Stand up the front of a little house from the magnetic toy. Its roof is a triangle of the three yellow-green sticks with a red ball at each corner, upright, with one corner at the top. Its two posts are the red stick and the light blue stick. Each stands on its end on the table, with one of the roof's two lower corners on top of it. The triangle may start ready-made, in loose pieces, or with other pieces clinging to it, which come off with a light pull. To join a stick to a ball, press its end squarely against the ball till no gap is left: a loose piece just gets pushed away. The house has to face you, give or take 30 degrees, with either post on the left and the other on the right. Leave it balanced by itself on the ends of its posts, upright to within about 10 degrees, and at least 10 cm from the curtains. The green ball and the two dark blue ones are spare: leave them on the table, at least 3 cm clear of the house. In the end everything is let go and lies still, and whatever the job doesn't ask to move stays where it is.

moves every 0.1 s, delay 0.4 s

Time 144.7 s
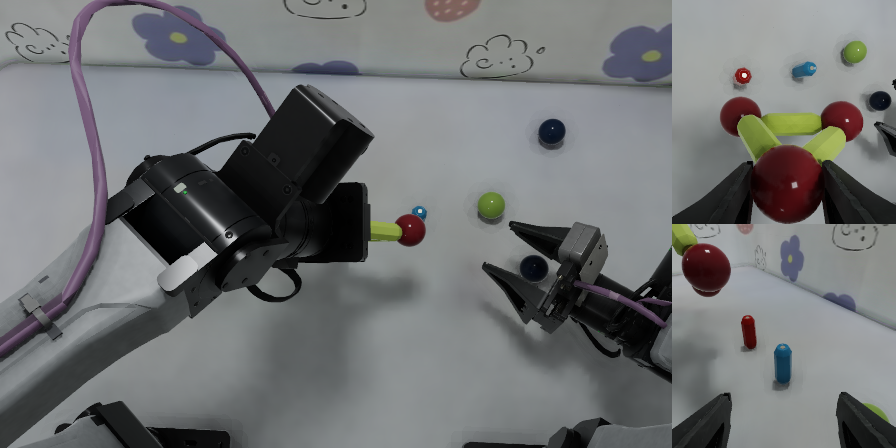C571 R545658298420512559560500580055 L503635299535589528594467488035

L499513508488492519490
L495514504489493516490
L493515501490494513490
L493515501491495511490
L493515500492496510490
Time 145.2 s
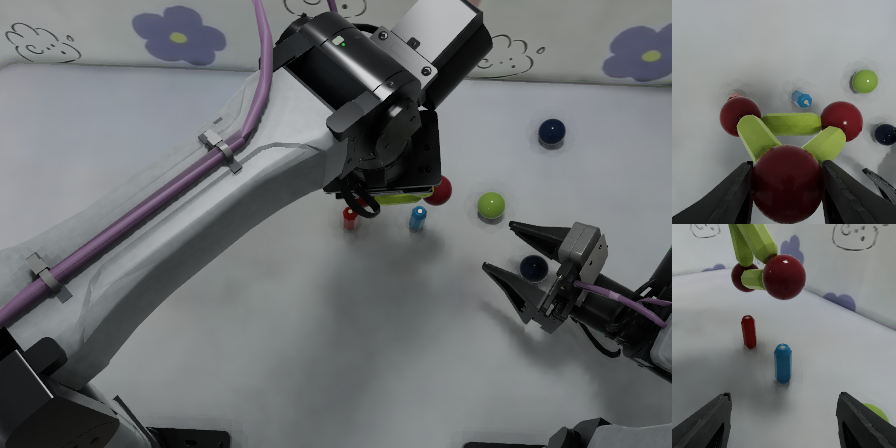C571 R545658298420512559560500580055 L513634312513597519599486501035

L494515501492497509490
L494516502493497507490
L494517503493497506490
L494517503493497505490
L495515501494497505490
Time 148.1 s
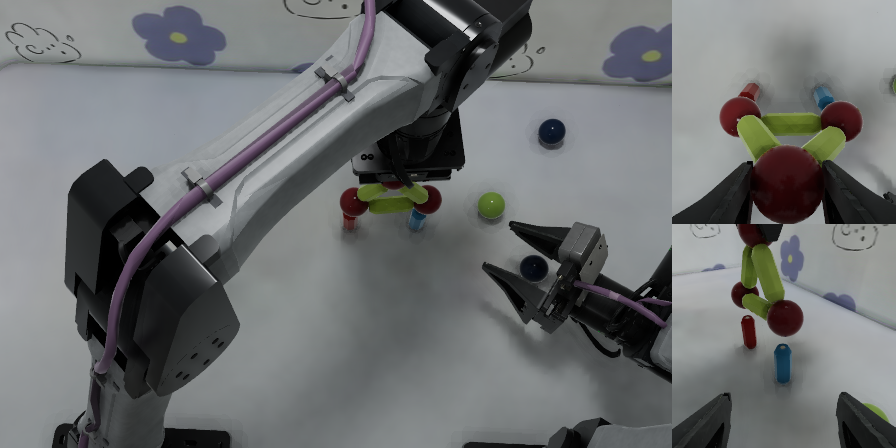C571 R545658298420512559560500580055 L514642314496600504600503505035

L499501500501502502490
hold
hold
hold
hold
hold
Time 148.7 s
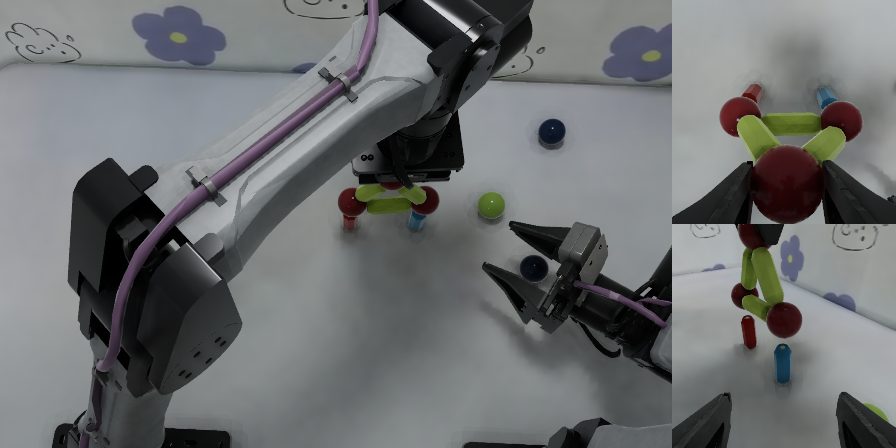C571 R545658298420512559560500580055 L514642314495600505600505505035

hold
hold
L500503500
L499505501
L500507501
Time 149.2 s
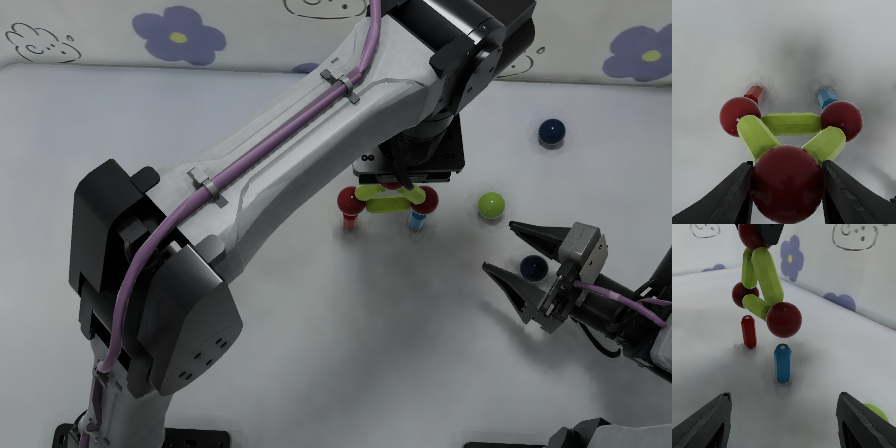C571 R545658298420512559560500580055 L514642314494600505600505504035

L500508501
L502508502
L502508503
L502505503
L502503503
L502501503
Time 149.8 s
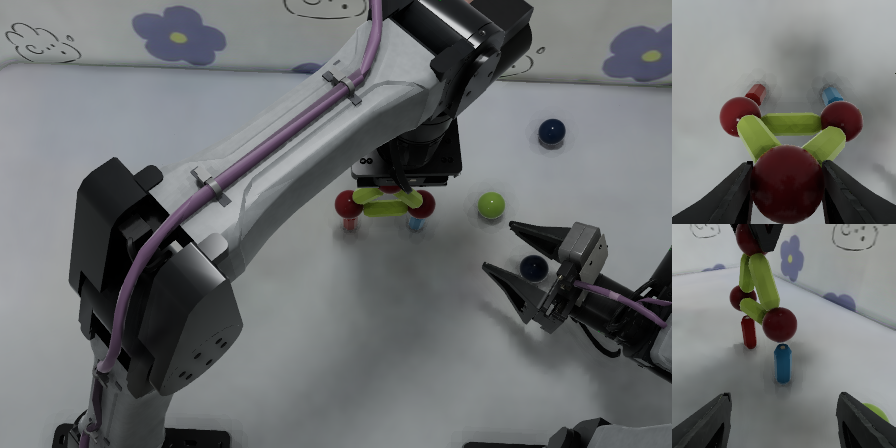C571 R545658298420512559560500580055 L513644313493600504600507503035

L502500503
L502500503
L502500502
hold
hold
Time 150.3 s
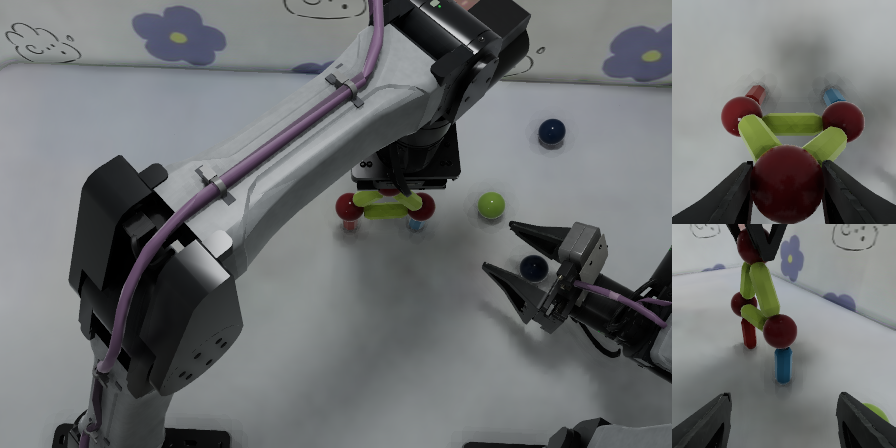C571 R545658298420512559560500580055 L513646313493600504600507503035

hold
hold
hold
hold
L499499499
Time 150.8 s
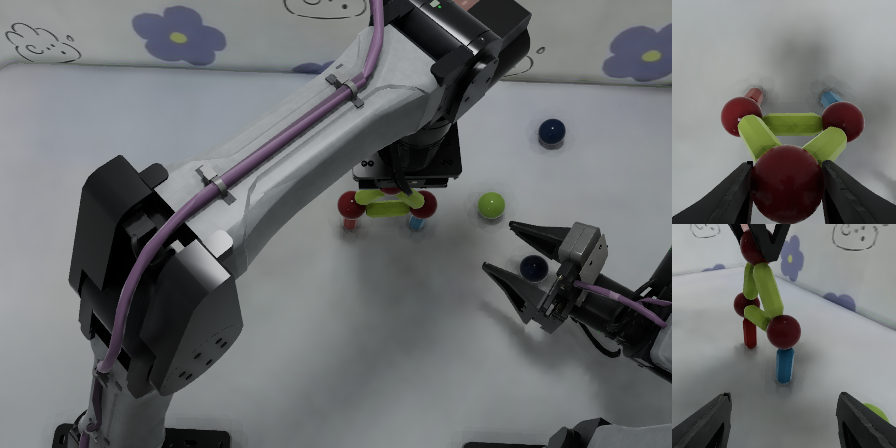C571 R545658298420512559560500580055 L514646314494600505600506503035

L499498498
L498497498
L498496498
L499496498
L499496498
L499496498
L499497499
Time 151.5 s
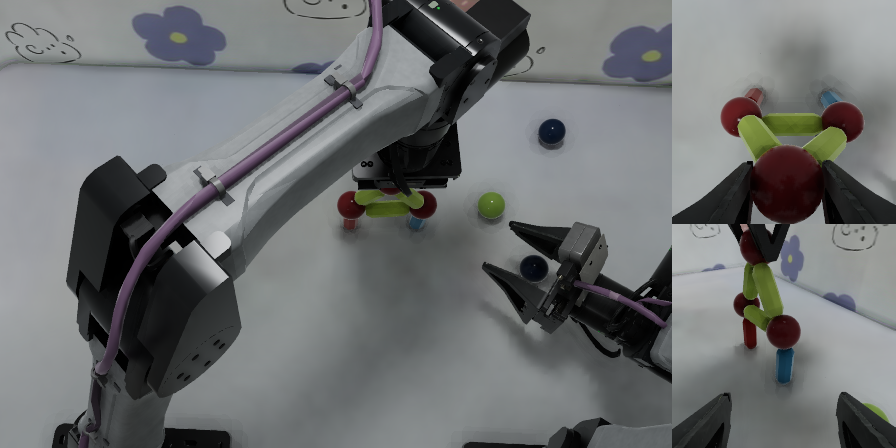C571 R545658298420512559560500580055 L514646314494600505600506503035

L499496499
L499496499
L499497498
L500497498
L499497499
L499497499
L500497499
L500497499
L500497500
L500497500
L501498500
L501498500
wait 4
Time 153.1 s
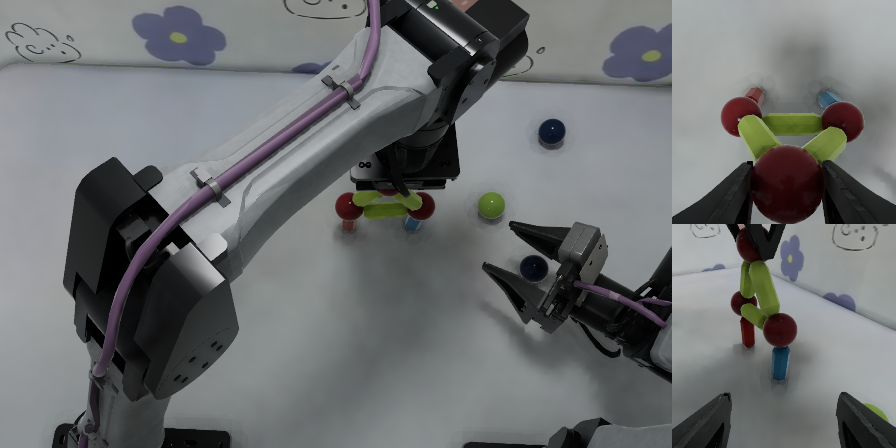C571 R545658298420512559560500580055 L513645313494600505600506503035

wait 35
L500501500
L501502501
L500503501
L500503501
L500503501500499501490
L499503501
L498503502
L498503502
L498503502
L497503502
L497505502
L497506501499499501490
L496508501
L496509500498499502490
L495510499498499503490
L495511498497499503490
L495513498497499503490
L494514498496499503490
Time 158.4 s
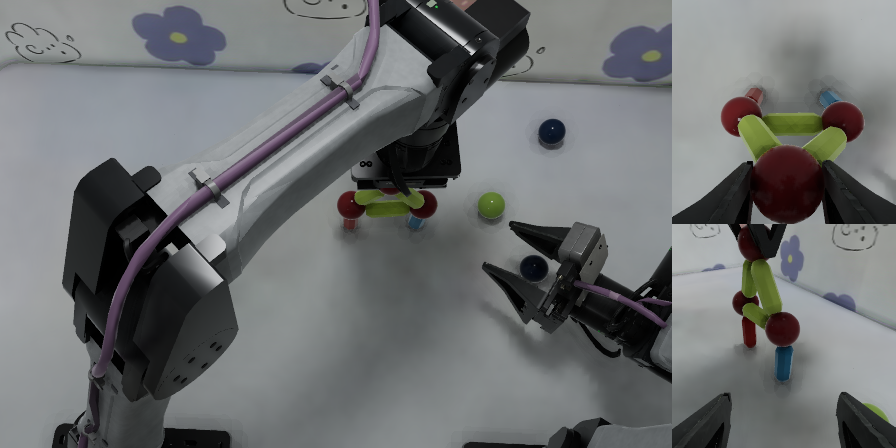C571 R545658298420512559560500580055 L514645314495600505600505503035

L494516497496499504490
L494516497496499504490
L494517497495499504490
L494518497495499504490
L494519497495499504490
L494521496495499505490
L494522496494499505490
L494523496494499505490
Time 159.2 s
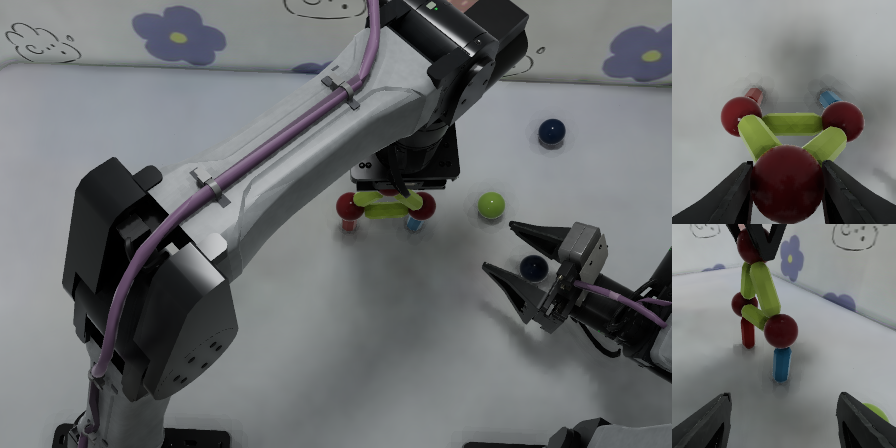C571 R545658298420512559560500580055 L513646313494600505600506503035

L494524495494499505490
L494526495493499505490
L494527495493499506490
L493528495493499506490
L493529494492499506490
L493531494492499506490
L493532494492499507490
L492533493492499507490
L492534493491499507490
L492535493491499507490
L500500500500500500490
hold
hold
L500502499
L500502499
L500504499
L499505499498500501490
L498507499
L498509499497499501490
L497511499497499502490
L497512499496499502490
L496514499496499503490
L496516499496499503490
L495517499495499503490
L495519498495499504490
L495521497494499504490
L495523497494499504490
L494524496493499505490
L494526496493499505490
L493528495493499506490
L493529495492499506490
L493531494492499506490
L493533494491499507490
L493534493491499507490
L492536493490499507490
L492538492490499508490
L492539492490499508490
L492541491489499508490
L492543491489499509490
L500500500500500500490
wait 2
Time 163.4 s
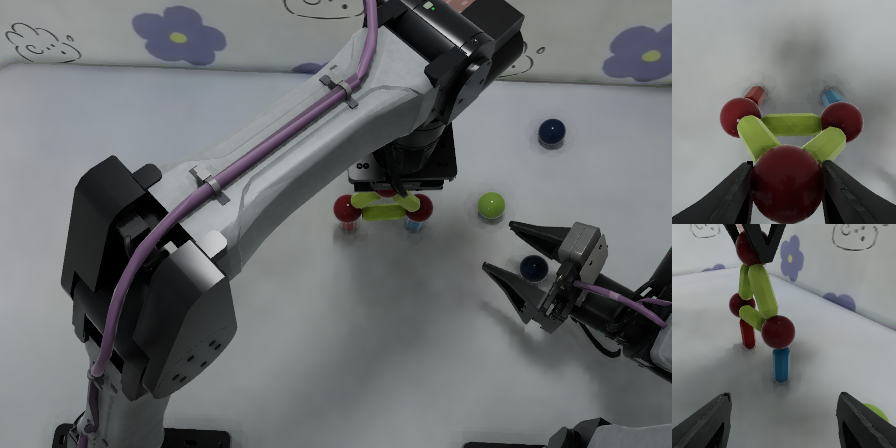C571 R545658298420512559560500580055 L513646313494600504600506504035

hold
L500504499
L500506499498500501490
L499508499
L499510499497500502490
L499512499497500502490
L498514499496499502490
L498514499496499503490
L498515500496499503490
L497516500496499503490
L497516501496499503490
L497517501496499503490
L497518501495499503490
L496520500495499504490
L496521500495499504490
L496522499495499504490
L496524499494499505490
L496525499494499505490
L495526498494499505490
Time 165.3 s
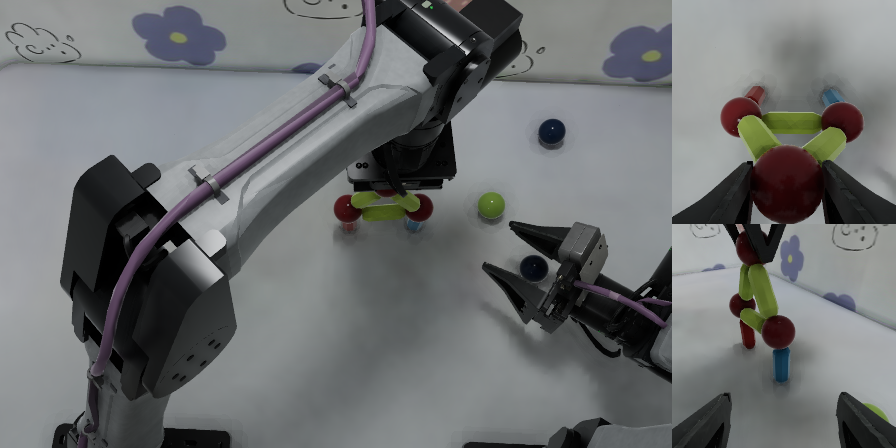C571 R545658298420512559560500580055 L513646313494600503600506504035

L495527498493499505490
L495529498493499506490
L495530497493499506490
L495531497492499506490
L500500500500500500490
hold
hold
hold
L500501500499500500530
L500501500500500500530
L500501500500500500526
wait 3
L500492500502500499500
L501483499505501497500
L499475499508501495500
L497469499510501494500
L483471499510501496500
L473479500510500499500
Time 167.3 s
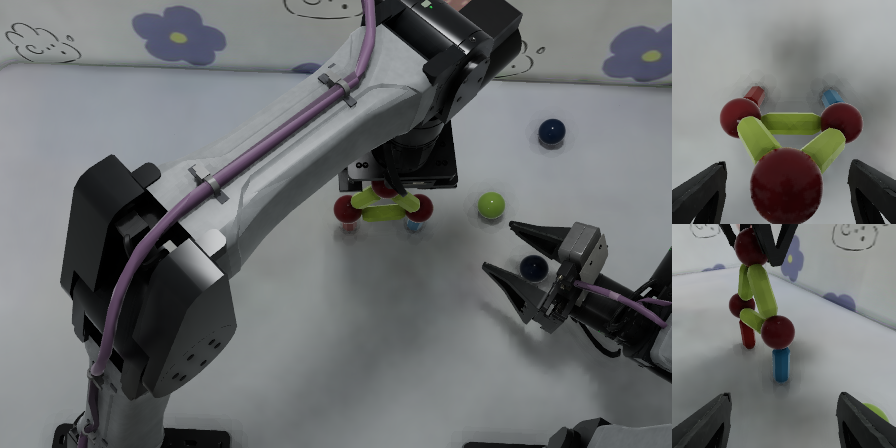C571 R545658298420512559560500580055 L513646313495600504600505504063

L468487501509500502500
L476493505507500503500
L480495508506500503500
L481498507505501503500
L479498505505501503500
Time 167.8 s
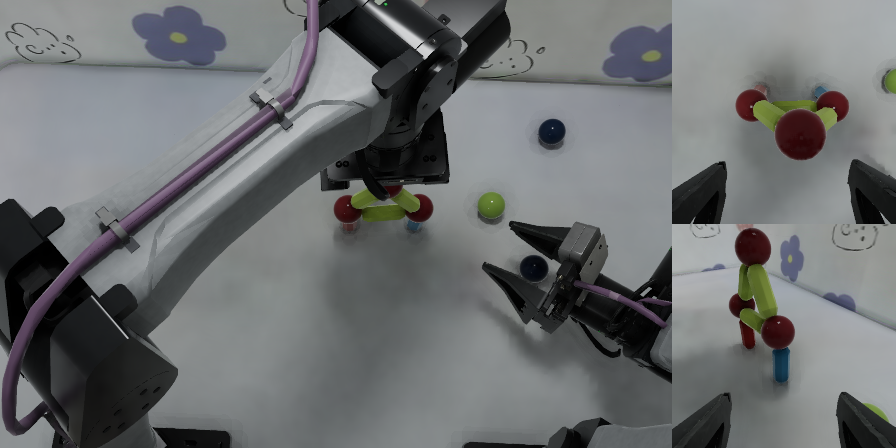C571 R545658298420512559560500580055 L509635312502599513600497504063

L480496504505500502500
L484494505505500502500
L486496504505500502500
L487498504504501503500
L486499504504501503500
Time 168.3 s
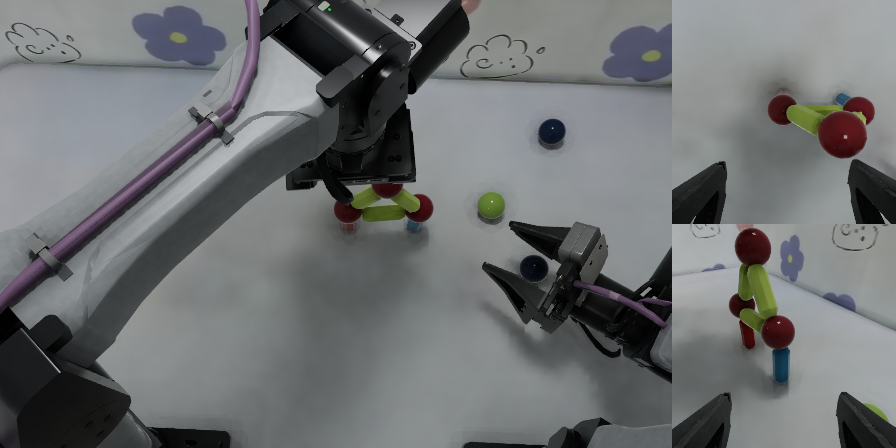C571 R545658298420512559560500580055 L501633312501598518600498504063

L486498505504500502500
L488499504504500502500
L492500504503500502500
L495500504502501502500
L495501504502501502500
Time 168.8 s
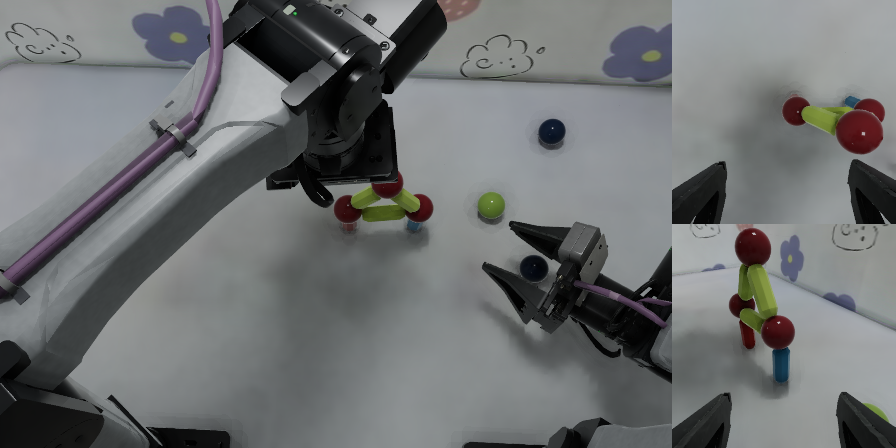C571 R545658298420512559560500580055 L498631312501598521600498504063

L495501504502500502500
L496501504502500502500
L496501503
L497501502
L498501501
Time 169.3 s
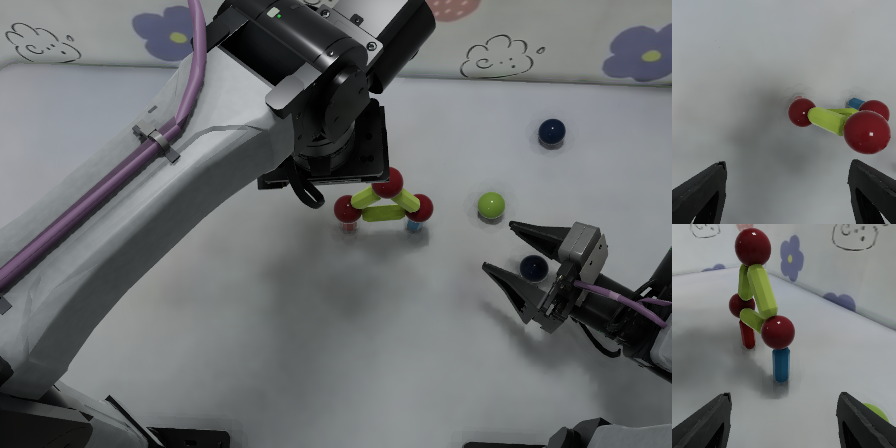C571 R545658298420512559560500580055 L496630312501598522600498504063

hold
hold
hold
hold
hold
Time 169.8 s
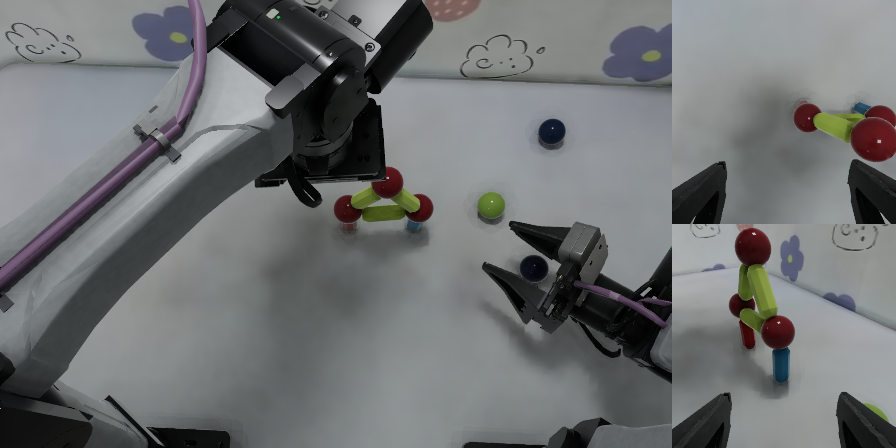C571 R545658298420512559560500580055 L495631313500597523600499504063

hold
hold
hold
hold
hold
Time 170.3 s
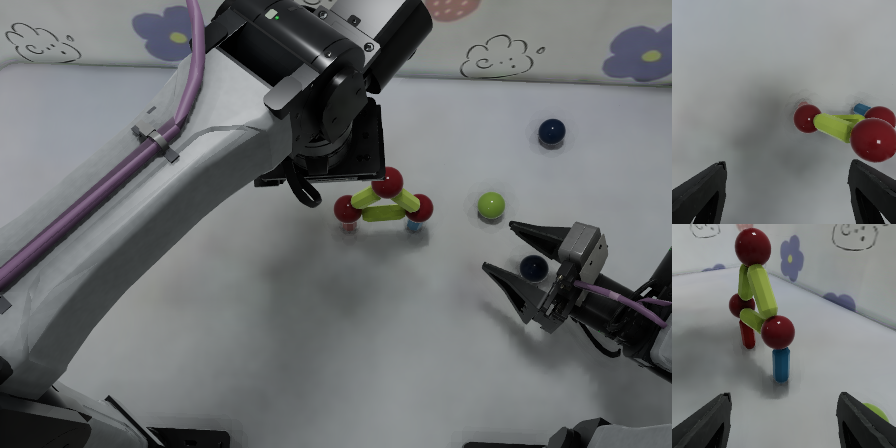C571 R545658298420512559560500580055 L495631313500597524600499504063

hold
hold
hold
hold
hold
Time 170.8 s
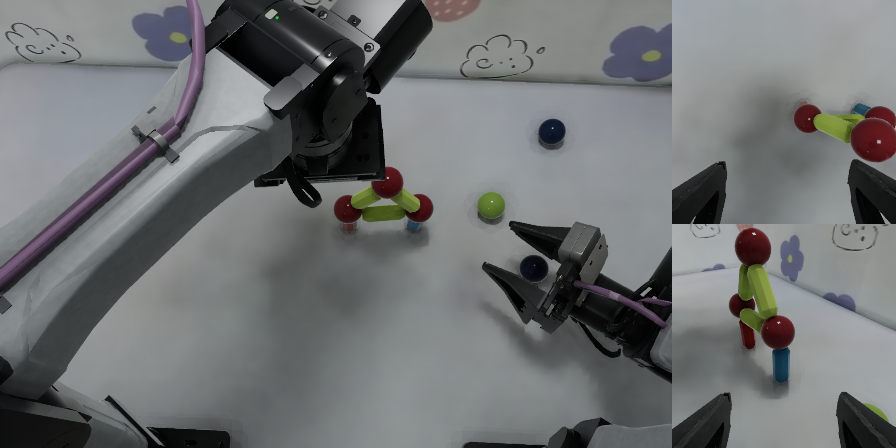C571 R545658298420512559560500580055 L495631313500597524600499504063

hold
hold
hold
hold
hold
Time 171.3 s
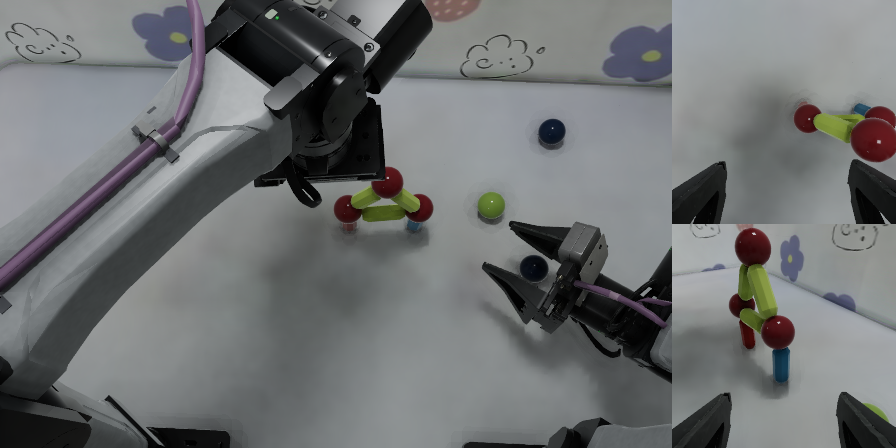C571 R545658298420512559560500580055 L495631313500597524600499504063

done
